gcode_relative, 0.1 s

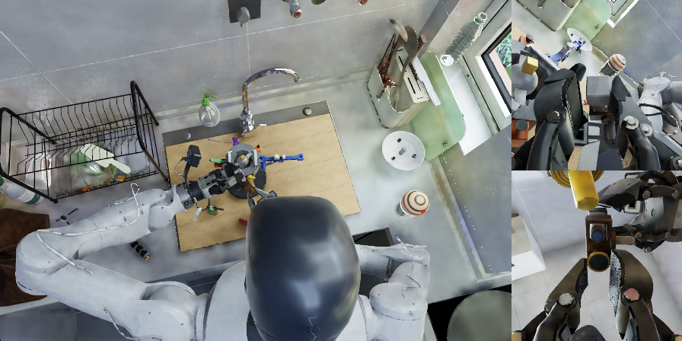R 324 73 247, 63 58 52, -55 80 -23, 19. L 373 114 269, 41 -91 3, -69 -29 67, 21. Camera 50 48 1243, 32 1 -95, 1 -100 -1

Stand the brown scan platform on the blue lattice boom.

T1 G91 G1 X0.0 Y0.0 Z0.0 A0.0 B0.0 C0.0 S0.0
T2 G91 G1 X0.0 Y0.1 Z-0.5 A0.0 B0.0 C0.0 S0.0
